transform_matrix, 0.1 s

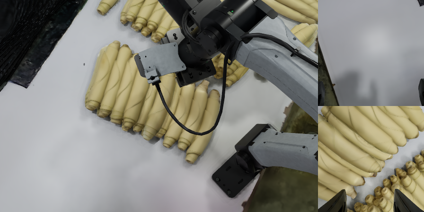R 247 -202 178, 29 14 -95, 92 -32 24, 51. L 276 277 296, 45 0 -89, 3 -100 2, 98. Camera 61 9 796, 22 -20 -95, -66 -75 0
right matrix: 0.272 0.916 0.294 0.247 0.937 -0.322 0.138 -0.202 0.221 0.238 -0.946 0.178; gripper: 0.051
left matrix: 0.894 0.028 0.447 0.276 0.033 -0.999 -0.005 0.277 0.447 0.019 -0.894 0.296; gripper: 0.098

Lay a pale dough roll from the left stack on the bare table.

right matrix: 0.037 0.968 0.249 0.238 0.988 -0.073 0.138 -0.188 0.152 0.240 -0.959 0.155
